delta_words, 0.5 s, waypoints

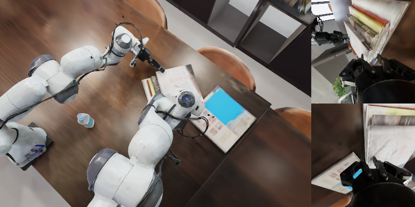R 161 1111 360, 12 96 25, -23 -21 95, 34. L 36 1133 574, 75 41 -52, -13 86 49, 56. Camera 1198, 0 95 31, 100 0 0

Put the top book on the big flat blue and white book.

R up 2 away 7 tipaway 4 tipleft 1 close 1 L right 1 tipaway 0 close 1
